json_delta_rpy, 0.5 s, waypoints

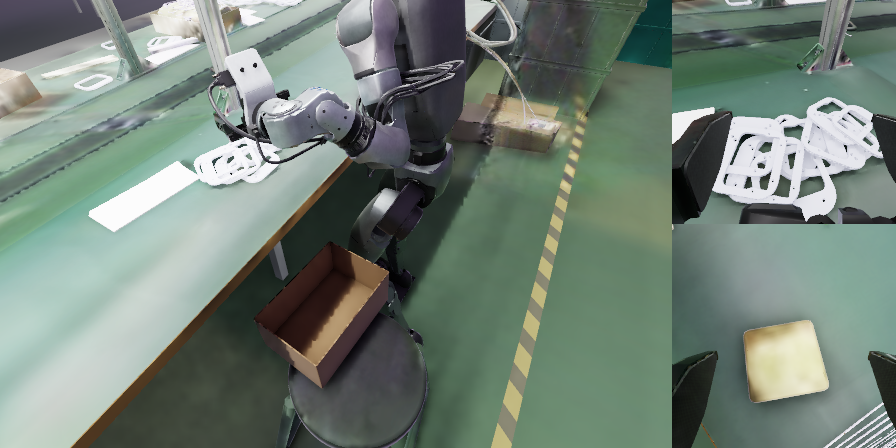R 157 -359 81, 28 45 -85, 86 -51 2, 82. L 153 285 142, 91 -33 -26, -33 -94 4, 82. Camera -294 632 424, 41 -54 -73, -82 -57 -4

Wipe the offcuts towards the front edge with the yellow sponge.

{"right": {"position": {"x": -8.3, "y": -17.3, "z": -28.0}, "rotation": {"roll": -4.3, "pitch": 3.9, "yaw": 10.2}}}
